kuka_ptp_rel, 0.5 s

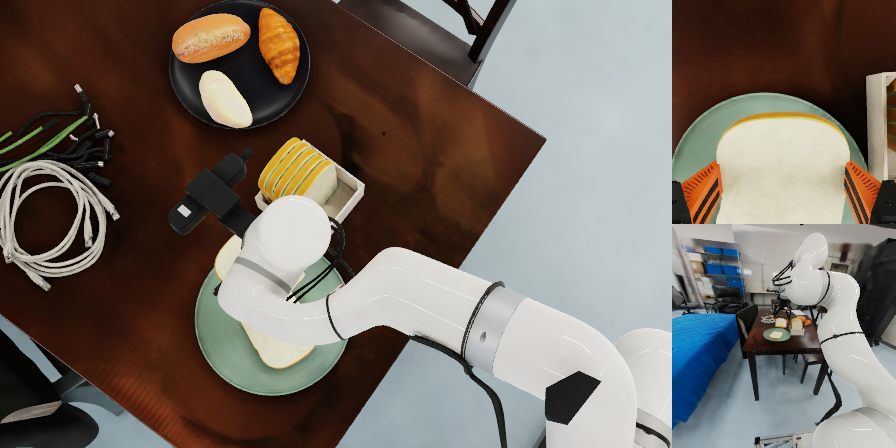R joints 7 -52 -121 1 -55 13, 827 112 114, 25 5 -97, -8 -99 -7, 97. Camera 558 249 1429, 15 -20 -97, -81 -58 0

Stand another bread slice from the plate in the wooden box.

PTP_REL {A1 -2.31, A2 18.16, A3 28.71, A4 2.49, A5 30.85, A6 -5.70}
GRIP(95.3)
